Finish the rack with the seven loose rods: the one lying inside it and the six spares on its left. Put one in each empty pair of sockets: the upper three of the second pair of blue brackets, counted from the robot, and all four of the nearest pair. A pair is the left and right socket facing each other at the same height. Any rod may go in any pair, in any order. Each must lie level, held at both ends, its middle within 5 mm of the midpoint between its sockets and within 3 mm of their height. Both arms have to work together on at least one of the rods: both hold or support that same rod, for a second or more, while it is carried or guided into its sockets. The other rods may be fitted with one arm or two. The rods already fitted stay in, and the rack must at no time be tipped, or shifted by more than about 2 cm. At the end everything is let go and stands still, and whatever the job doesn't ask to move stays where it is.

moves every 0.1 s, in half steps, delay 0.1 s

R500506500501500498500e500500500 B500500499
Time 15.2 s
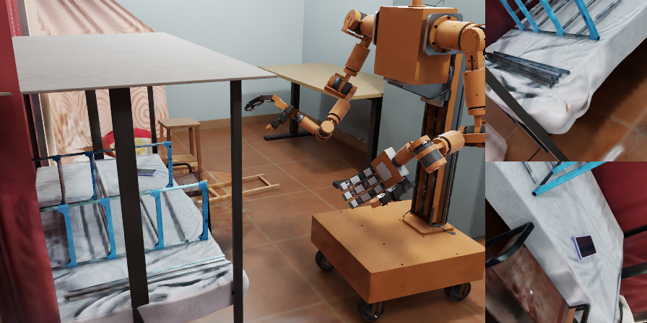C520 R531659826445578469543494410114e643624857 L614676635422529444442501581121e705622649 E500543

R498526499504500489500e503500499 L495496496
R499554497507502479500e507500498 L495496496
R504578495508502469500e508500496 L497496497
R511598493511500459500e510500501
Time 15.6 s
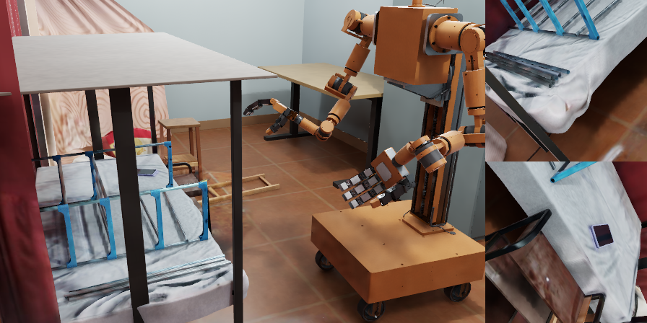C520 R530667826454584472541492409114e643624857 L614677635422529444442501581121e705622649 E500543

R522614484513496454500e513500500
R534626479512492449500e513500498
R549630472513488447500e515500499
R563626461513484445500e516500497
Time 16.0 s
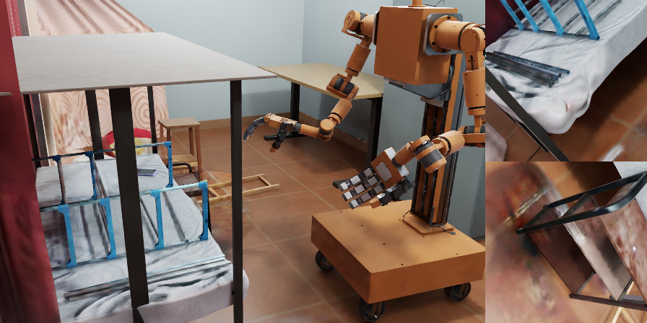C520 R536692823488597481540487409114e646624857 L614676635422529444442501581121e705622649 E500543

R576620453513478445500e516500497
R586608441510472449500e516500497
R590592436506470454500e516500497
R591576430505466459500e516500497
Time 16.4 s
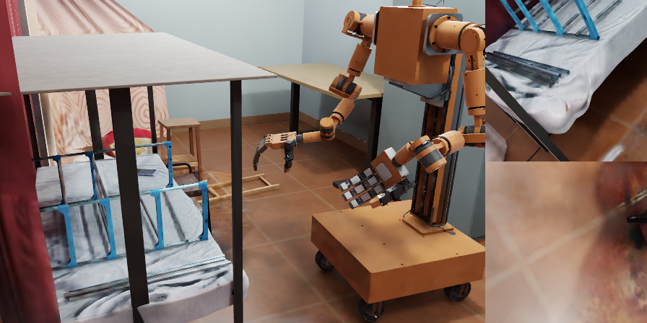C520 R553717813529595493549478416114e649624857 L614676635422529444442501581121e705622649 E500543

R590560428503464465500e516500497
R586544427499464470500e515500499
R577528430497464476500e515500499
R566516437495468482500e513500498
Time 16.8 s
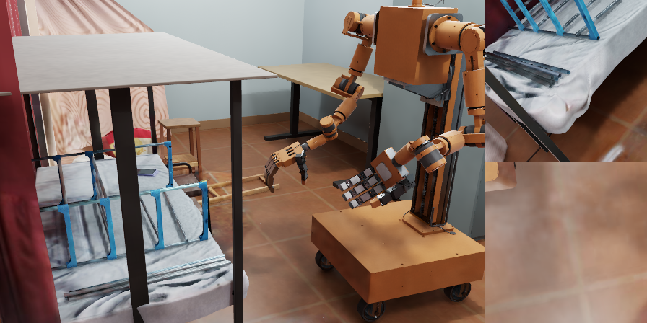C520 R571730799552585506563466430114e652624856 L614676635422529444442501581121e705622649 E500543

R556508444494472487500e511500499
R542502453494476492500e509500499
R530500465495482494500e507500498
R517498480497492497500e504500499
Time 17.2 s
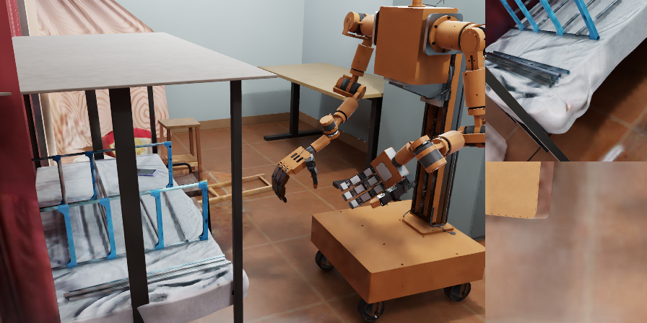C520 R582731788558580514572458445114e654624856 L614676635422529444442501581121e705622649 E500543

R507498492e503500499
R501500496
hold
hold
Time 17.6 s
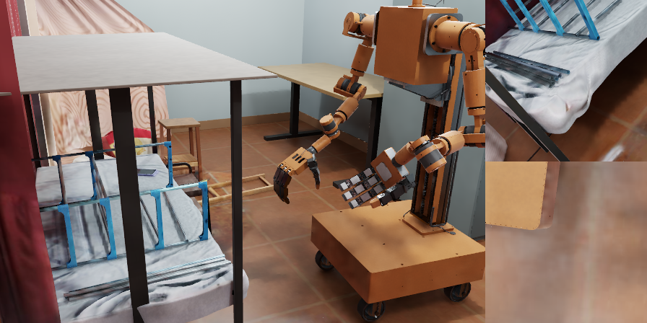C520 R584731786558580515573456447114e655624856 L614676635422529444442501581121e705622649 E500543

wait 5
R503500497498496499500e499500502
R514500490499490497500e501500503
R528502479499484497500e506500502
R539500468495478496500e508500502
R543496463492470498500e509500505
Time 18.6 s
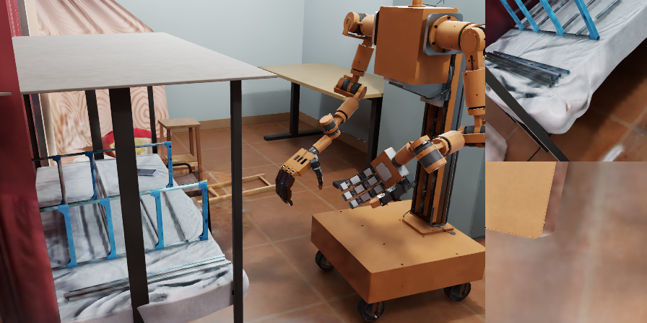C520 R588731783558579520577455455114e655624856 L614676635422529444442501581121e705622649 E500543

R549488453488466498500e511498506
R548480448486464504500e513498504
R544468441479466508500e518498502
R535458444479464514500e515498505
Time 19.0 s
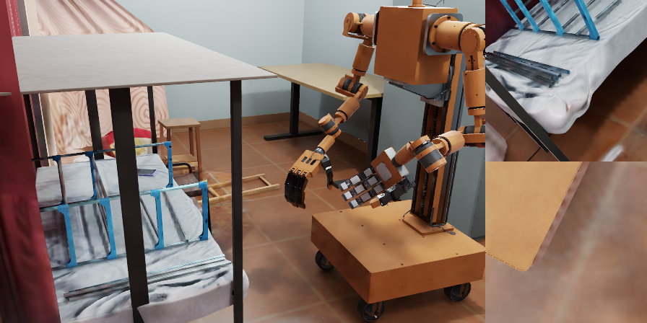C520 R598728773549583527587454481114e657623858 L614676635422529444442501581121e705622649 E500543

R528444438474468517500e513498506
R518438445475470526500e515498507
R510430449473476527500e515498507
R502426454473482527500e513498506
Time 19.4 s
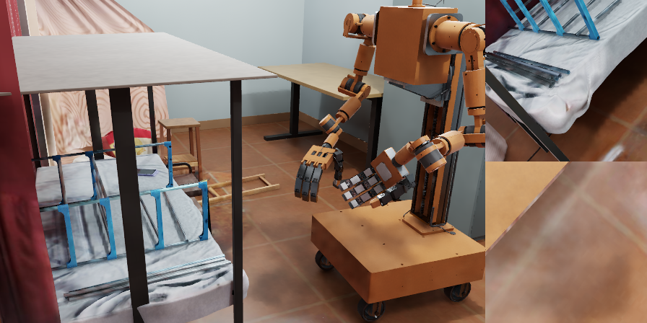C520 R603716760529593521594469511114e661623858 L614676635422529444442501581121e705622649 E500543

R494426465474488528500e511498506
R491430474477492526500e511498504
R492440481480494523500e508498502
R492456487486496519500e506498502
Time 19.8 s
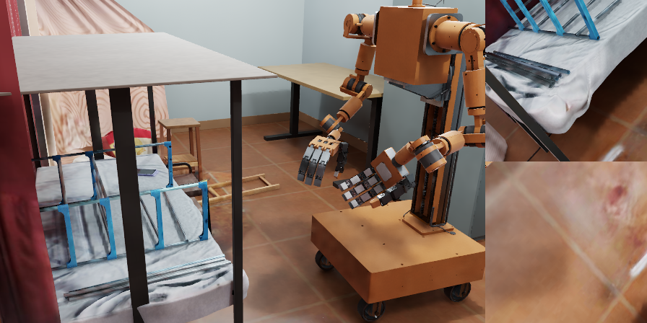C520 R602701753507600505597492523114e663623859 L614676635422529444442501581121e705622649 E500543

R495474494491498510500e504500501
R498490499e501500503
hold
hold
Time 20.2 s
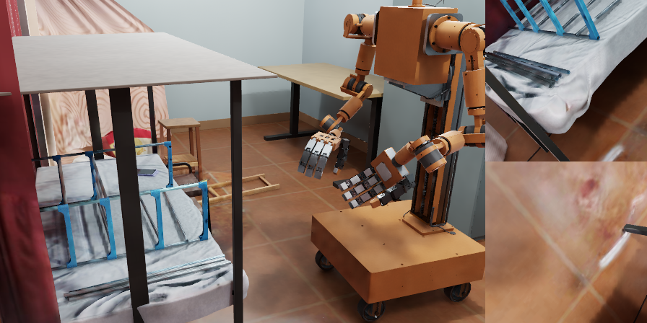C520 R601696752500600500597500525114e663622859 L614676635422529444442501581121e705622649 E500543

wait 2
L502506501498502499500e500500500
L506522500491506495500e503500499
L513544498482510490500e503500499
L521562494473518487500e505498497
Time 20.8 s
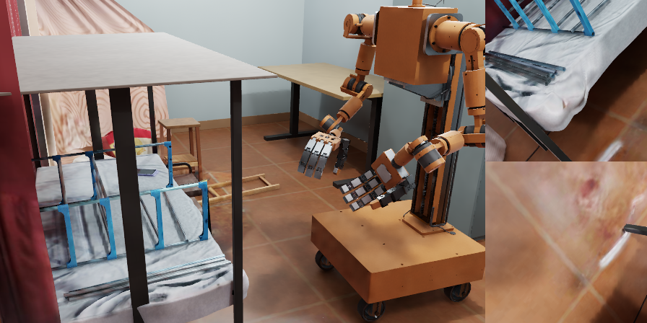C520 R601696752500600500597500525114e663622859 L615680635421528445444506583121e706622648 E500543

L529572488465524485500e508498496
L535576482457528482500e508498496
L538576474453536483500e508498494
L538570466451542482500e509498492
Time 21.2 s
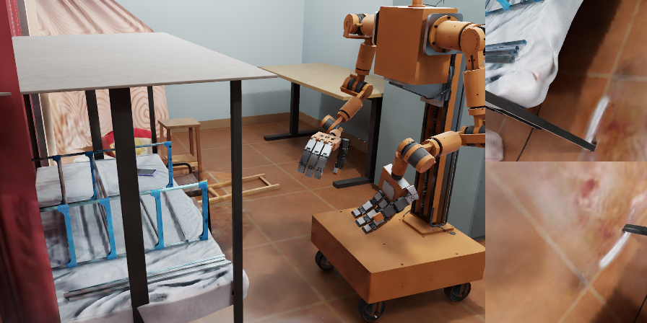C520 R601696752500600500597500525114e663622859 L621695632414523454464536586121e707622648 E500543

L536562461450546484500e509498492
L527550460452550487500e511498493
L522538459452548487500e509496492
L514526463457548490500e509496492
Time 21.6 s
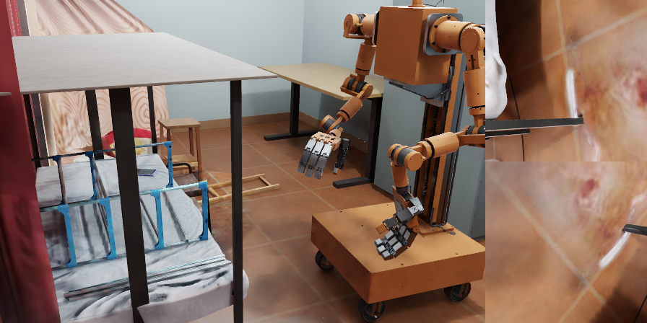C520 R601696752500600500597500525114e663622859 L628707625404521480499568574121e709621646 E500543

L506518468463546492500e509498492
L502512475469538492500e504498493
L499506485477528493500e502498494
L499502491486516498500e503498497
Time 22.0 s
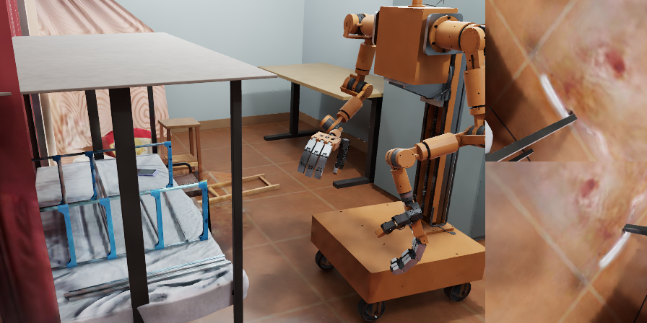C520 R601696752500600500597500525114e663622859 L629711619403525504523583551121e711621645 E500543

L499500496496506501500e504500499
hold
hold
hold
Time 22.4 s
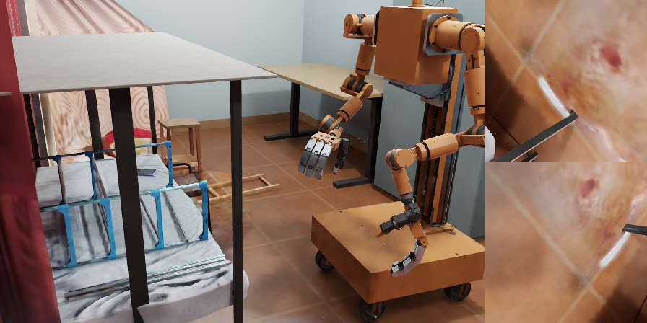C520 R601696752500600500597500525114e663622859 L628711618404525508526585546121e711621644 E500543

hold
L500500500498502499500e498500499
L501500498494506498500e501500498
L500500494490512497500e501500498
L497500491485520495500e501498498
L495498490481526494500e501498496
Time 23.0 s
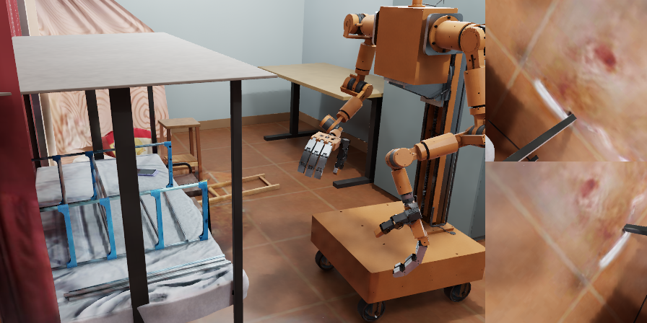C520 R601696752500600500597500525114e663622859 L629711617405527513531587540121e711620644 E500543

L492496491477532495500e503498497
L486494491470536495500e504498495
L481492494469542492500e502498494
L477486499467546492500e504496493
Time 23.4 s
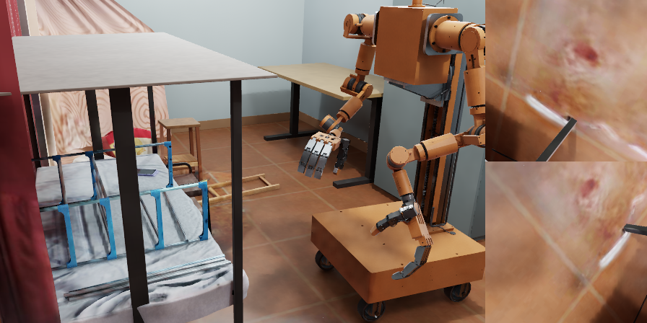C520 R601696752500600500597500525114e663622860 L627711616412536531542590514121e712620643 E500543

L470482503462550494500e505496491
L466480514460556494500e505496491
L460476525460560494500e506496489
L456474539458562493500e506496489
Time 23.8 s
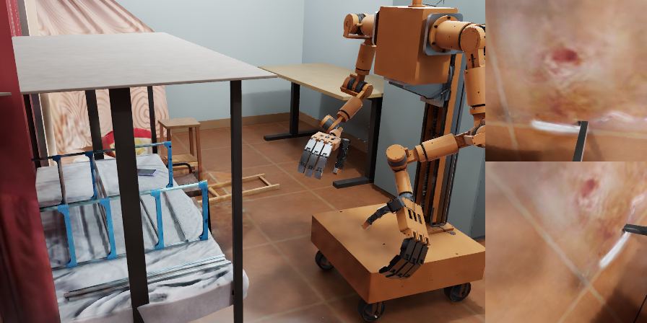C520 R601696752500600500597500525114e663622860 L620707618431552550543585471121e713619642 E500543

L456472551458564493500e504496489
L458472564458566495500e506494487
L462474578457568497500e506494487
L467476590457568497500e504494487
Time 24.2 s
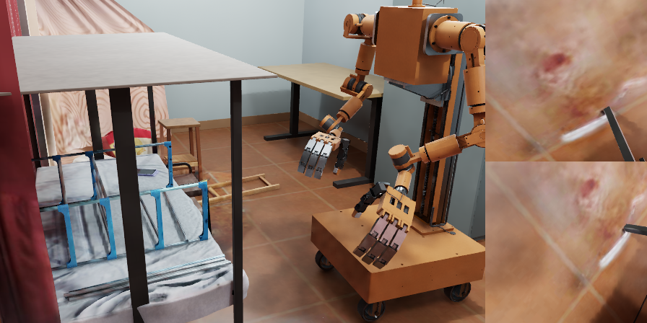C520 R601696752500600500597500525114e663622860 L611701630461572557522568430121e714618639 E500543

L477478600458568499500e504494487
L487480607458568499500e505494485
L498484613460564500500e502494486
L508488614463562503500e502494486
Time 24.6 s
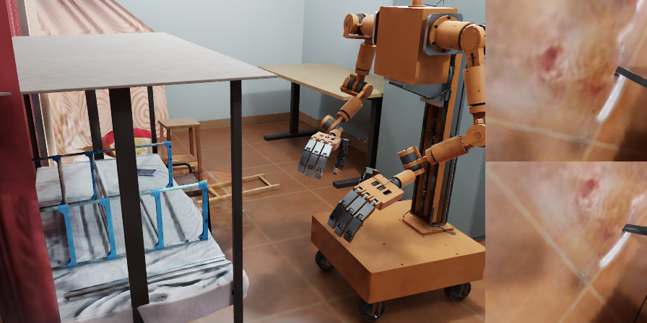C520 R601696752500600500597500525114e663622860 L607697652489589544481542411121e715617636 E500543

L519492611463560503500e502494486
L527494605465556504500e502494486
L532496598471552505500e500494487
L537500587473546504500e499496489
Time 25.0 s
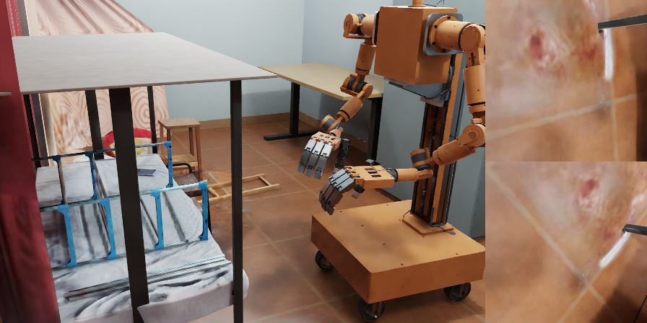C520 R601696752500600500597500525114e663622859 L612696675501598522443519420121e715616634 E500543

L539500575475540505500e501496490
L536500564481534507500e501496492
L530500551486528506500e500498494
L524500537489520503500e500498494
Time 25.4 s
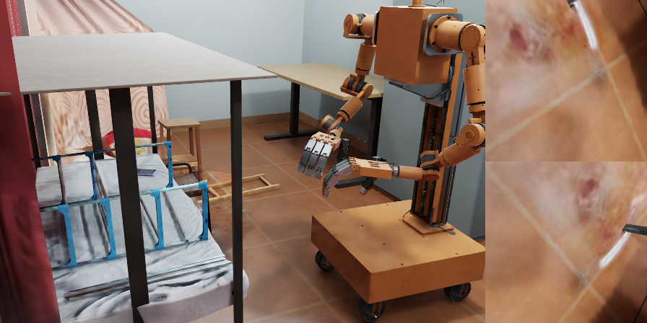C520 R601696752500600500597500525114e663622859 L619696690501600505422504437121e715615632 E500543

L514500521493510502500e499498496
L506500506e500500500
L501500503
hold
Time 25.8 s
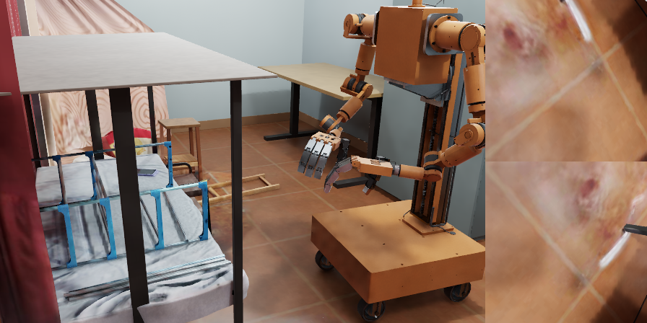C520 R601696752500600500597500525114e663622860 L622696694501600500418501443121e715615631 E500543

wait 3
B504498499
B508495498
B513493498
B516491498
B517490498
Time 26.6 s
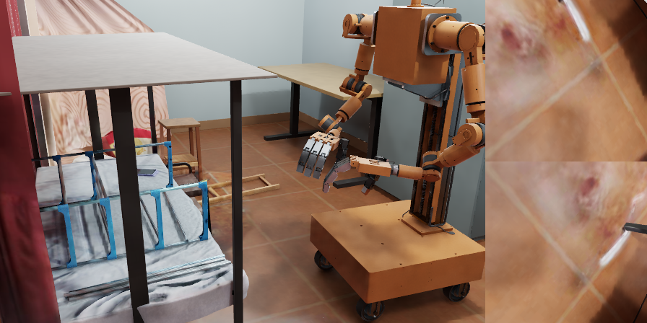C520 R599696752500600500597500524114e662622860 L621696694501600500418501443121e713615631 E500543

B517490497
B517490497
B517490497
B517490498
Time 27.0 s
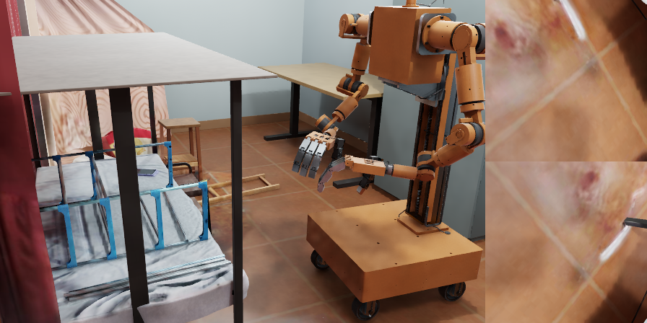C520 R594696754500600500597500524114e658622861 L616696696501600500418501443121e708615632 E500543

B517490498
B517490498
B518490497
B518490497
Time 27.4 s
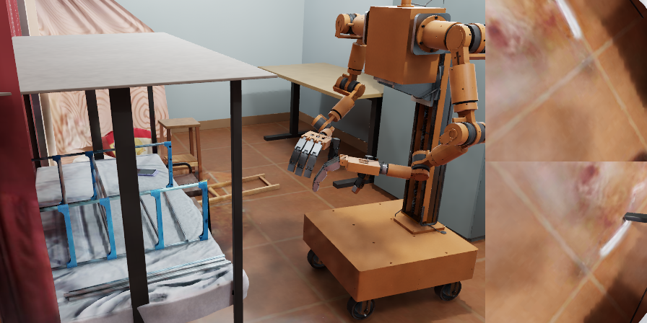C520 R589696755500600500597500524114e653622862 L611696697501600500417501444121e703615633 E500543

B518490497
B517490498
B517490498
B517490498
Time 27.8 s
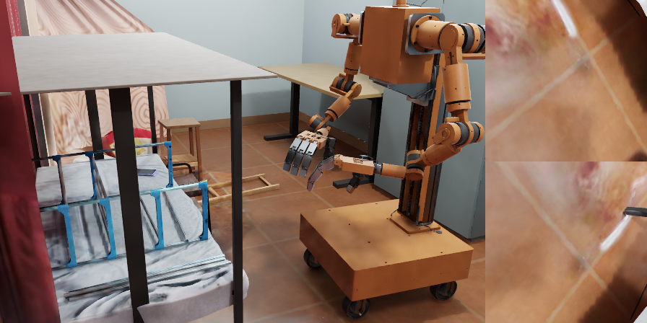C520 R584696757500600500597500523114e649622863 L605696698501600500417501444121e697615634 E500543

B517491497
B517491497
B517490497
B517490497
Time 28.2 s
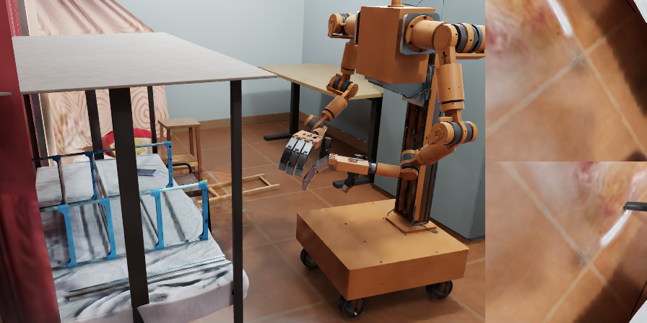C520 R580696758500600500597500523114e645622865 L601696700501600500417501444121e692615635 E500543

B517490498
B518490498
B518490498
B517490497
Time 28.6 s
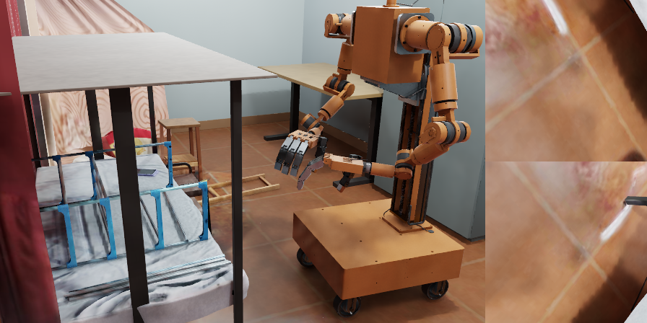C520 R575696760500600500597500522114e640622866 L596696701501600500417501445121e687615636 E500543

B517490497
B517490497
B517490497
B517490498
